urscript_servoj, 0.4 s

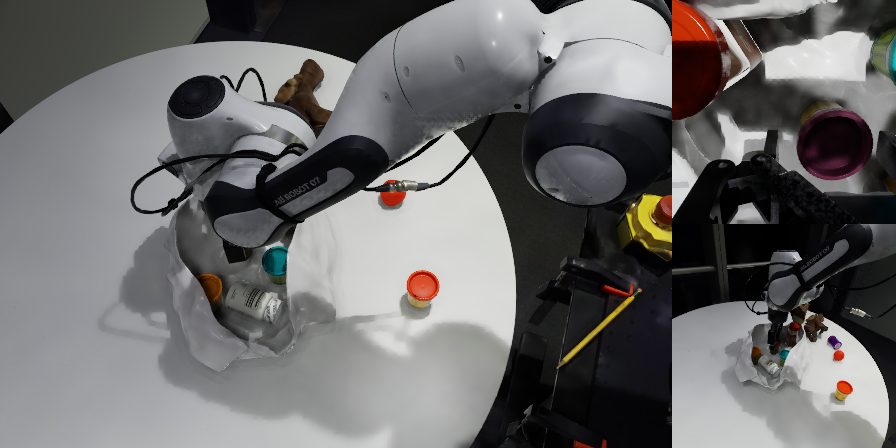R joints -2 61 6 -75 -7 136 -27, 725 28 50, -1 0 -100, -54 84 1, 69. Camera 391 425 972, 18 -46 -87, -93 -37 0
servoj([-0.0431, 1.0599, 0.1000, -1.3145, -0.1267, 2.3823, -0.4748])
rq_move(44)

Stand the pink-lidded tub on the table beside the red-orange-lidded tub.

servoj([-0.0345, 1.0605, 0.0907, -1.3140, -0.1267, 2.3898, -0.4633])
rq_move(223)
